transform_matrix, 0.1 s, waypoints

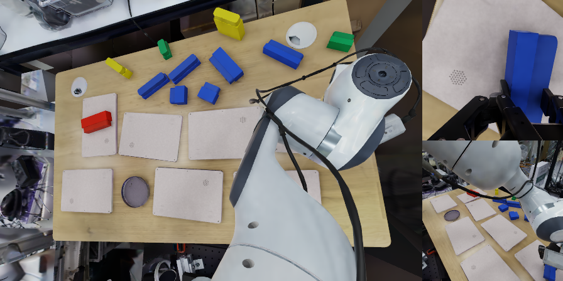R 584 -335 41, -1 0 -100, -53 85 0, 36. Camera 459 -199 700, 9 28 -95, 7 -96 -28
matrix: -0.848 -0.530 -0.007 0.584 -0.530 0.848 -0.004 -0.335 0.008 0.000 -1.000 0.041; gripper: 0.036

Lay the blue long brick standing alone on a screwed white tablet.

matrix: -0.841 -0.541 -0.002 0.581 -0.541 0.841 -0.002 -0.333 0.003 0.000 -1.000 0.046; gripper: 0.000
